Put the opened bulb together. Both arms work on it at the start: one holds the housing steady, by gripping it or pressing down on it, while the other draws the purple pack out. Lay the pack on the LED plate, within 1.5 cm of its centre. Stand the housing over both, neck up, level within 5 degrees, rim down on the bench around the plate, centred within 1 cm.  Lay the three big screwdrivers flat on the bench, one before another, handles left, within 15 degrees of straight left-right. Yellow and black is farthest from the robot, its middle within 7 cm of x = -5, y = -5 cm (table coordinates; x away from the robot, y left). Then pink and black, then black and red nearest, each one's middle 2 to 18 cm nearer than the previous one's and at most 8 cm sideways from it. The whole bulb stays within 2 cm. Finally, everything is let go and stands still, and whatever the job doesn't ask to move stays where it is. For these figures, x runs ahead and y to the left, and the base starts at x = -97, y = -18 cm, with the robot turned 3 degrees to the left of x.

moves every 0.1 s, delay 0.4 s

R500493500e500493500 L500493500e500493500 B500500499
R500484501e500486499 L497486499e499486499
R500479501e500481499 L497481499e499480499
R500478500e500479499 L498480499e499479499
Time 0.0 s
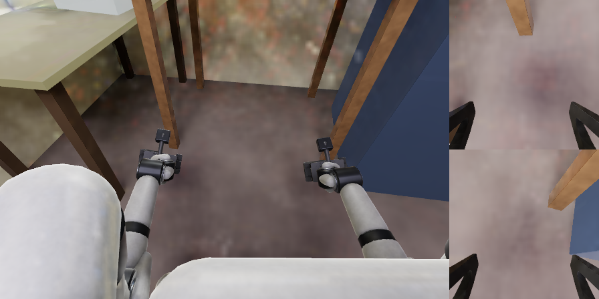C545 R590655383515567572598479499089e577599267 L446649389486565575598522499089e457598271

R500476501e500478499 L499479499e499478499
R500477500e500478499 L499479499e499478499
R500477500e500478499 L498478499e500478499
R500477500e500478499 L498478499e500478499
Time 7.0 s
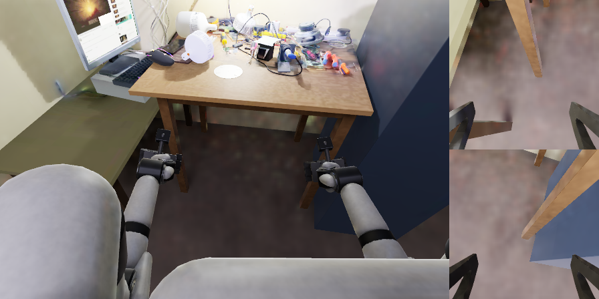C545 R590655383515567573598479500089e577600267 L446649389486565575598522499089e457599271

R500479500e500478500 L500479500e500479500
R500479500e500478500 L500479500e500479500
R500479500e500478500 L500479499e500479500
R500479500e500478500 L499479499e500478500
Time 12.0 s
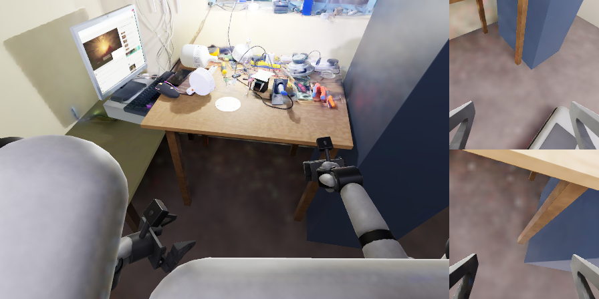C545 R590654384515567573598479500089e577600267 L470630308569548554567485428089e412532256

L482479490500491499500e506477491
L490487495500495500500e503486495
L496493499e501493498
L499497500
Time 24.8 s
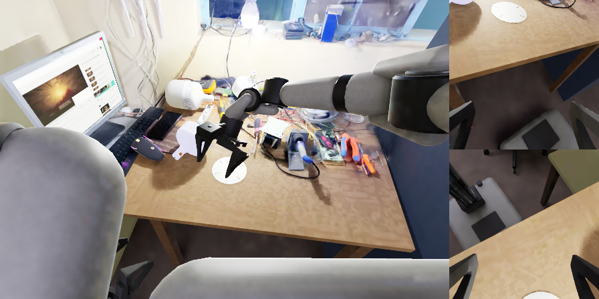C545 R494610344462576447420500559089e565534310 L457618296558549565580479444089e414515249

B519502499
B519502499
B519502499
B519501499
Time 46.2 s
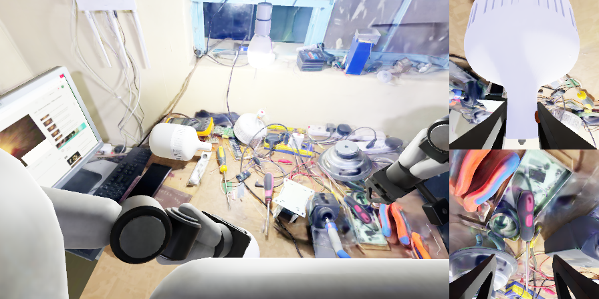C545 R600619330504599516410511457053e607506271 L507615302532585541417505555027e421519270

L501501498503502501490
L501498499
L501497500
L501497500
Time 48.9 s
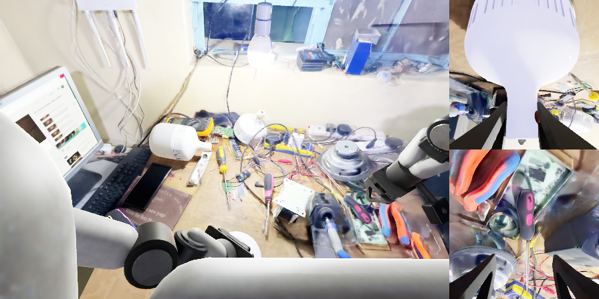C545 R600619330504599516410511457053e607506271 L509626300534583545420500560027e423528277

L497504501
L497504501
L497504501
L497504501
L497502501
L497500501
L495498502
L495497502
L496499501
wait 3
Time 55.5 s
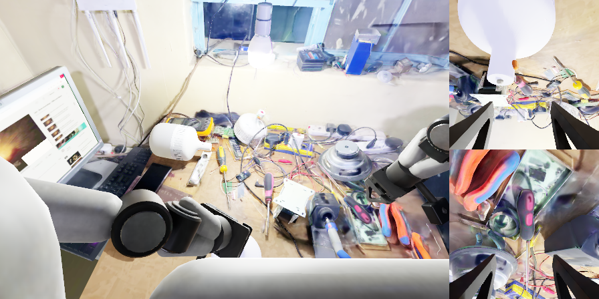C545 R600619330505599516410511457053e607506271 L505611311527586543413503549053e422516272

L502497526499495501500
L498504529496492501500
L497503539497491501500
L500503521498495501500
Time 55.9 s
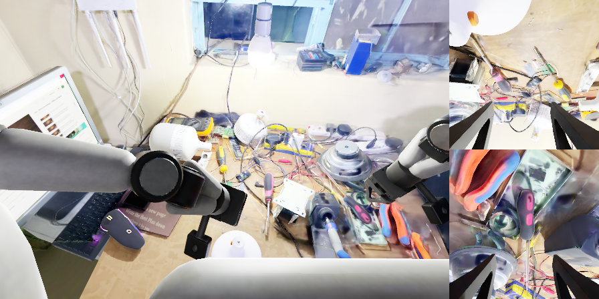C545 R600619330505599516410511457053e607506271 L504610323521588542408503540053e425516278

L500508519497495501500
L500510527496493501500
L498511537497491501500
L501507521498495500500
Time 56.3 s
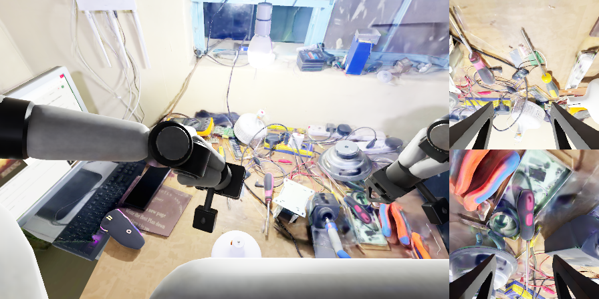C545 R600619330505599516410511457053e607506271 L502611335515590542405502531053e428518283

L501509519497495500500
L500511527496493501500
L499512536497491501500
L503507520498495500500
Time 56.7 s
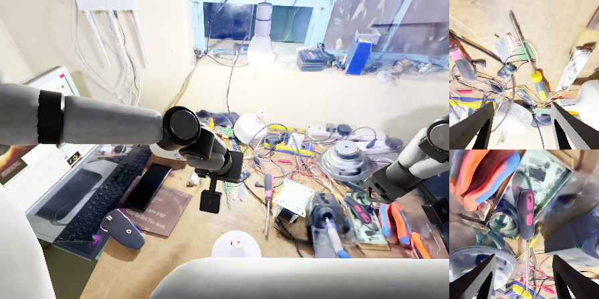C545 R600619330505599516410511457053e607506271 L502614346510591539402502521053e431522289

L503509518497495500500
L501511527496492501500
L500511534497491501500
L503507520497495500500
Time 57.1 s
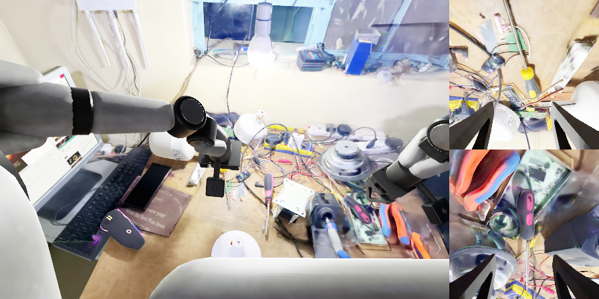C545 R600619330505599516410511457053e607506271 L501618356505593536401501511053e436527295

L503507514497496500500
L501507516498496500500
L501506517498496500500
L503505512498497500500
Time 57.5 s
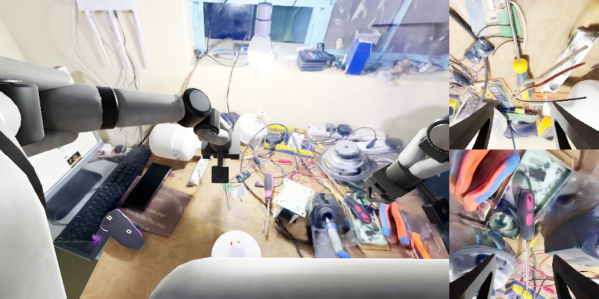C545 R600619330505599516410511457053e607506271 L500622366500595531400500501053e442531300

L503504509499497500500
L502503508
L501502507499498500500
L501502507499498500500
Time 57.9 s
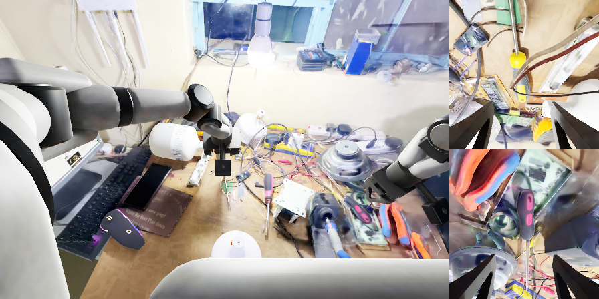C545 R600619330505599516410511457053e607506271 L500625372498596529400499495053e446535303

L502502507499498500500
L501502507
L501501504499499500500
L501500502
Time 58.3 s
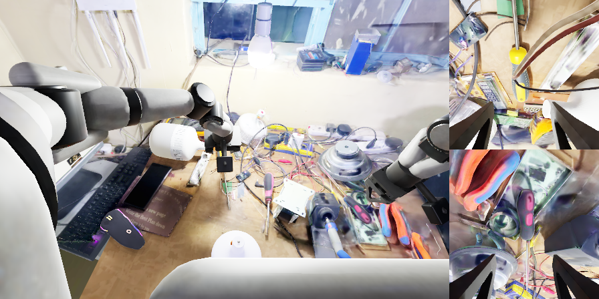C545 R600619330505599516410511457053e607506271 L500626376497596528400499492053e449536305

hold
hold
hold
hold
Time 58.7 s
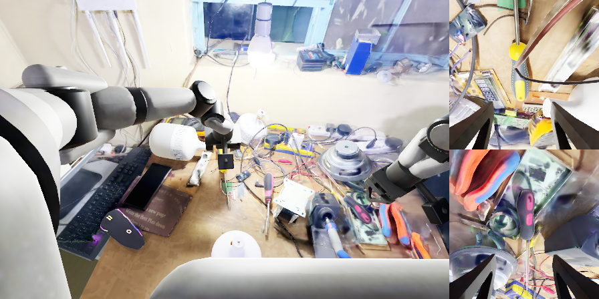C545 R600619330505599516410511457053e607506271 L500627377496596527400498491053e451537306

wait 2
L501514506501498499500
L501527512502497499500
L503528508
L506527506501499498500
L505527511
L503525510
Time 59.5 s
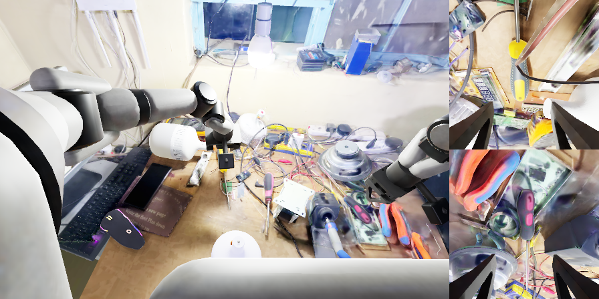C545 R600619330505599516410511457053e607506271 L499631380495596528401498488053e453540307

L504523504
L506517503
L505512504
L504506502500501499460
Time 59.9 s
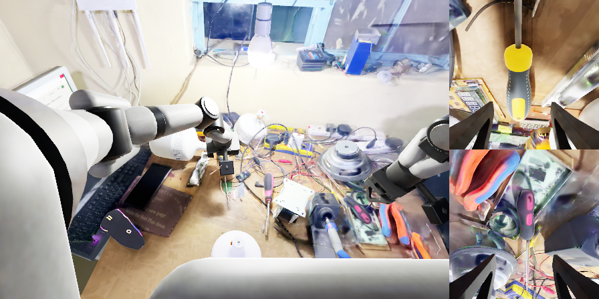C545 R600619330505599516410511457053e607506271 L499644384495596529401499486053e460548308

L503502501500501499460
L503499501501501499461
L502498501501500499472
L501499501501500500472
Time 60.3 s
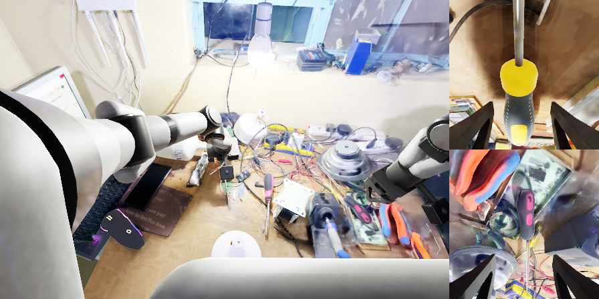C545 R600619330505599516410511457053e607506271 L500648385495596528401499486039e464551309

L503498501501501499472
L502483498499501499490
L503469495498500499490
L497459495498500501490
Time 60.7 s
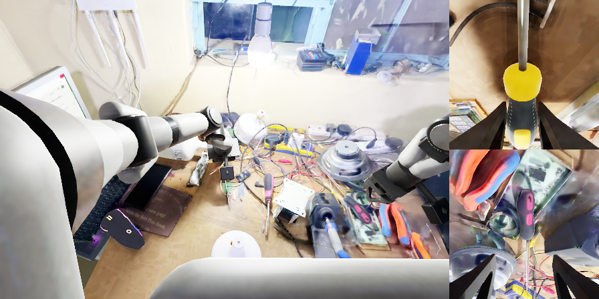C545 R600619330505599516410511457053e607506271 L500648385496596528401500487029e464551309

L493457495498500501490
L490459489
L490460485
L489459484
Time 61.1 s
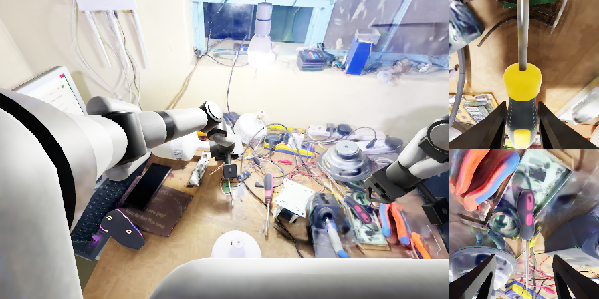C545 R600619330505599516410511457053e607506271 L503637382499597525401502487029e458545308

L488457485
L490473492
L493490499
L495500500
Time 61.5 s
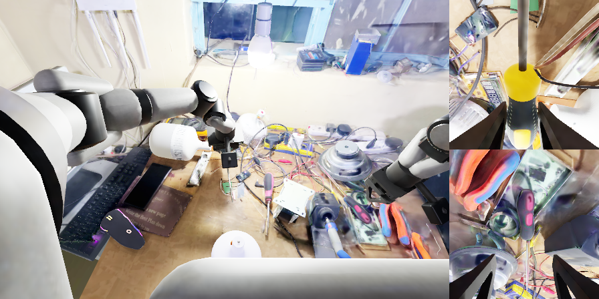C545 R600619330505599516410511457053e607506271 L502624376499597523401502488029e451537306

L496502499
L497501500
hold
hold
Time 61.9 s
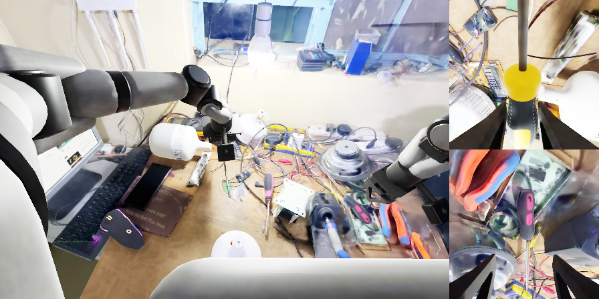C545 R600619330505599516410511457053e607506271 L500616374499597525401502488029e446531303

hold
hold
L496493487499494501490
L494486474499488501490
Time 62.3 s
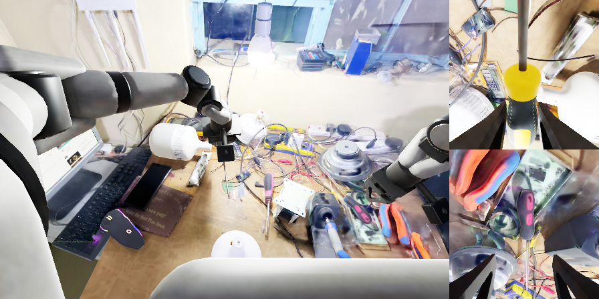C545 R600619330505599516410511457053e607506271 L499617373497597524401501485029e444530302

L495482470499489500490
L491482474500488500490
L489486471500487501490
L492489471500489501490
L493493470500489501490
L492493469500488500490
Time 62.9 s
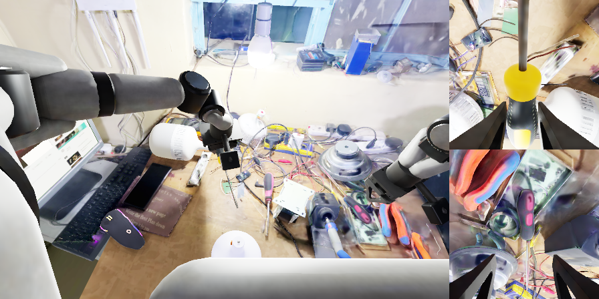C545 R600619330505599516410511457053e607506271 L497612361492597522405500468029e438525297

L493495469499489500490
L492497469499488501490
L493497467500487501490
L495498468500489500490
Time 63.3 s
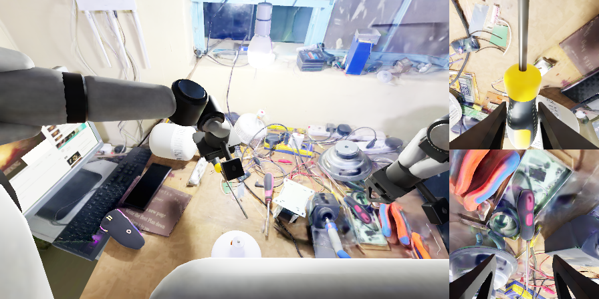C545 R600619330505599516410511457053e607506271 L494610350488597520411499455029e433521292

L494497469500489500490
L492497468500488500490
L494498468499489500490
L494498469499489501490
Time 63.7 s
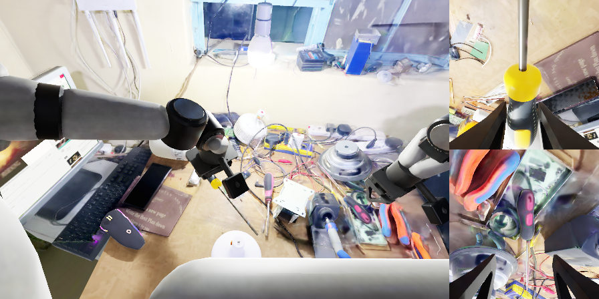C545 R600619330505599516410511457053e607506271 L491610336484597516420497440029e430519287

L494497468500488501490e500490493
L495497469500489500490e501489494
L496496472501489499490
L496496471501488500490
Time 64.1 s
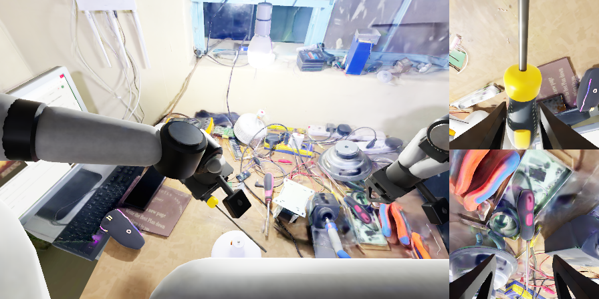C545 R600619330505599516410511457053e607506271 L487611321480597511434495425029e427517282

L496498470501489500490
L497499469500490499490
L497498469501489499490e501498499
L496499470500489500490e505495503
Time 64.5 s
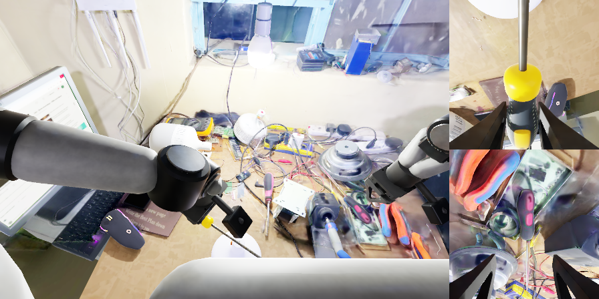C545 R600619330505599516410511457053e607506271 L484610309477597507447493415029e427515281

L496499470500489500490
L498499471502489499490
L497499472501491500490
L499513480501494500490
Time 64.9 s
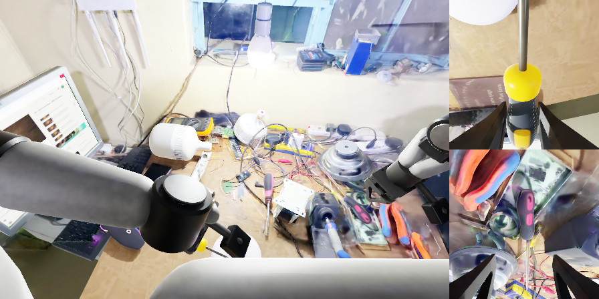C545 R600619330505599516410511457053e607506271 L480611295475597500464490407029e428515280

L499526487501494500490
L501531482498494499490e496547511
L501532491499497499490e503534511
L503534501
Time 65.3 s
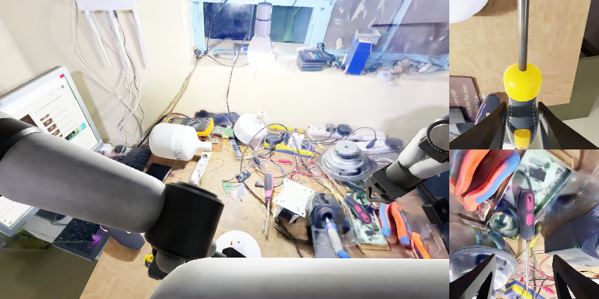C545 R600619330505599516410511457053e607506271 L478613285474597499478493403029e430517283

L504536506
L504534503
L505530504e511518511
L505525504e512513511
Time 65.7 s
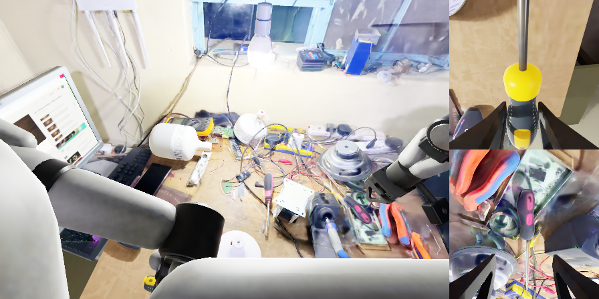C545 R600619330505599516410511457053e607506271 L477626281474597496483491402029e430531287

L505519504
L503511502
L503509500
L502510501
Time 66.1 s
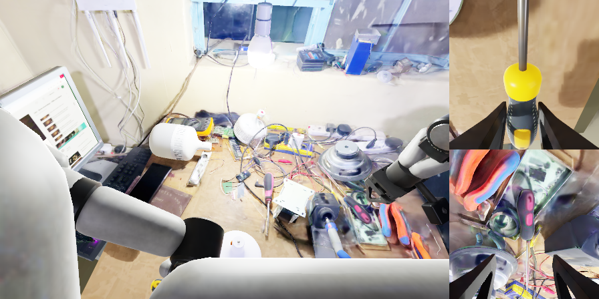C545 R600619330505599516410511457053e607506271 L477639282475597496483492402029e432539290

L502511501
L503509501
L503508501
L503507502
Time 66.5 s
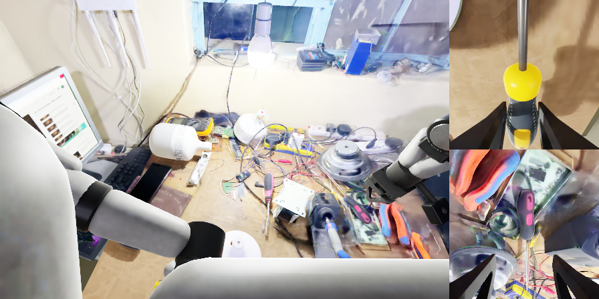C545 R600619330505599516410511457053e607506271 L477643282475597496483491402029e434542292

L503507502
L503506502
L503503503
L503500503
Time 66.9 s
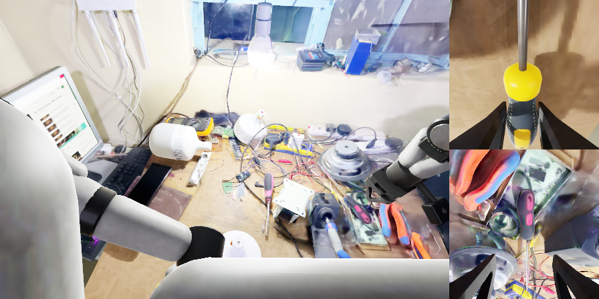C545 R600619330505599516410511457053e607506271 L477647282475597495483491402029e435545292

L503500503501501499514
L503500503501500499513
L502500502501500499512
hold
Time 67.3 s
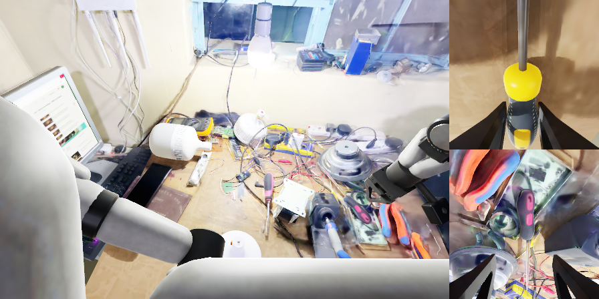C545 R600619330505599516410511457053e607506271 L477648282475597495483491402029e435546292

hold
hold
hold
hold
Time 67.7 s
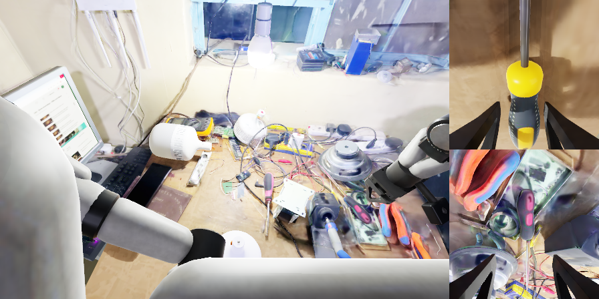C545 R600619330505599516410511457053e607506271 L478648282476597496483491402041e435544292

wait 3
L499477501
L497454501500501500500
L497442505500506499513
L495445508500511499513
L500450518501515498508
L503453523502517497500e519415476
L508463526502518497500
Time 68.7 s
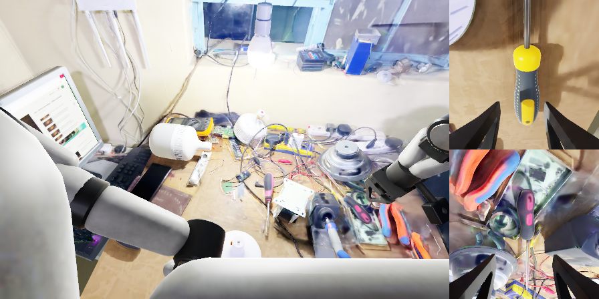C545 R600619330505599516410511457053e607506271 L478632283478597497476492403050e435527290

L513470527502518497500
L518481527501518497500
L518488528500516498500
L512494521500511500500
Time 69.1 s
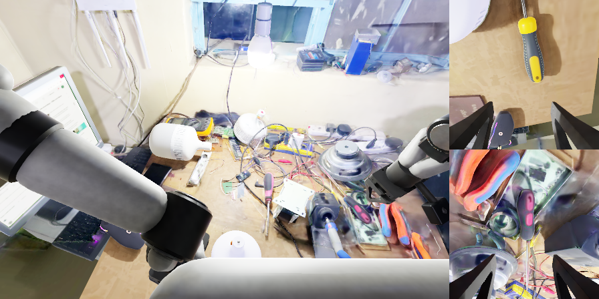C545 R600619330505599516410511457053e607506271 L479617290482598502457494410054e439504284

L516496520500511499500
L520499522499512498500
L519499524500511498500e503505510
L518500521499511499500e501508511
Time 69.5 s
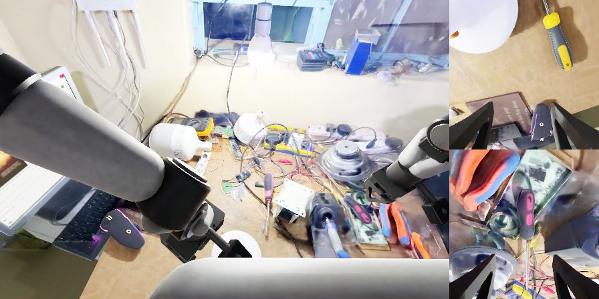C545 R600619330505599516410511457053e607506271 L488612300488599506436497423054e444494281

L520502521498513498500
L518500521499511498500
L518500520499511498500
L521501522499513498500
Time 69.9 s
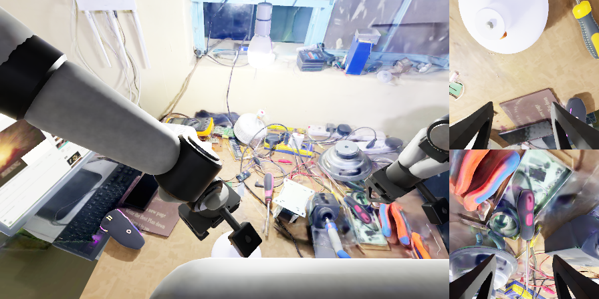C545 R600619330505599516410511457053e607506271 L496612311493599509424500436054e447494284

L519501522500512499500
L519501520499512499500
L522501522499513498500e506513515
L519501522500511498500e505513514
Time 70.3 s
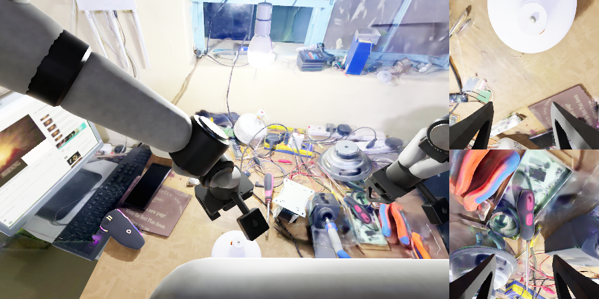C545 R600619330505599516410511457053e607506271 L503611320499600510415504448054e449497288

L518505520499511498500
L520507522498513498500
L518506521499511499500
L518509519500512499500
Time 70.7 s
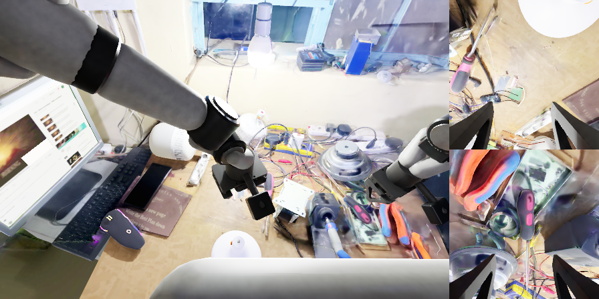C545 R600619330505599516410511457053e607506271 L513611331505599510406508466054e453501294

L519513521499514498500
L518511520499511497500
L519513519499511497500
L519515519499512497500
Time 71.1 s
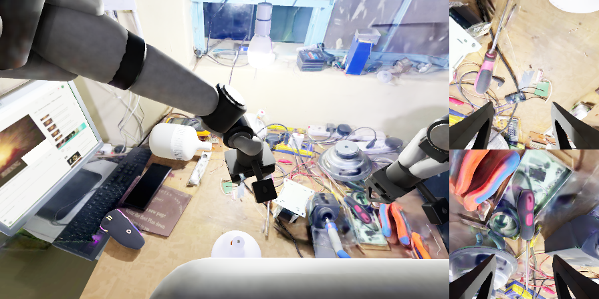C545 R600619330505599516410511457053e607506271 L520615340508599508402509483054e458508300

L518515518500511497500
L513509507499507498500
L511507506499505498500
L511506509500505498500
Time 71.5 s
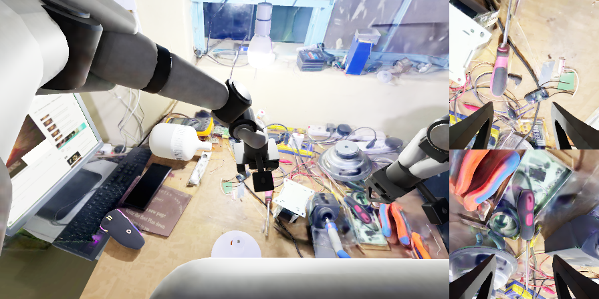C545 R600619330505599516410511457053e607506271 L526620350513599506401513500054e463515305

L510507510500505499500
L510506505499505499500
L509504505500504498500
L507503504500503498500
